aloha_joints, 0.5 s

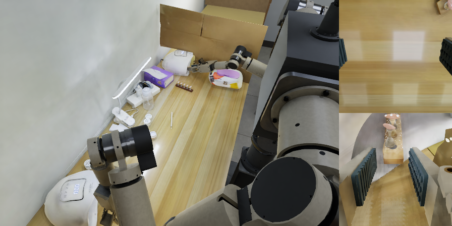R joints 97 -80 -85 -96 -14 46 25, 471 -503 30, 81 -34 -47, -39 -92 1, 30. L joints -124 -72 120 -116 -43 131 -50, 389 439 129, 0 -2 -100, 1 -100 2, 76. Camera 166 607 786, 27 -65 -71, -93 -38 0
[-2.167, -1.256, 2.094, -2.025, -0.752, 2.284, -0.875, 1.00, 1.688, -1.393, -1.481, -1.684, -0.238, 0.804, 0.445, 0.39]

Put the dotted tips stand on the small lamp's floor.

[-2.167, -1.256, 2.094, -2.025, -0.752, 2.284, -0.875, 1.00, 1.684, -1.394, -1.480, -1.691, -0.236, 0.809, 0.442, 0.00]
